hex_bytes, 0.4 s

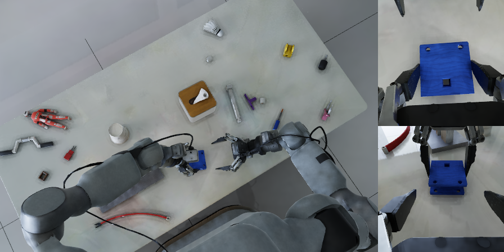R 92 1305 213, -85 51 -13, -15 0 99, 95. L 26 1333 202, 50 87 7, 15 -1 -99, 70. Camera 1365, 0 97 24, 100 0 0

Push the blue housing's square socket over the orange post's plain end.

8008008008008008001038127E650F7AB80F8B1B77
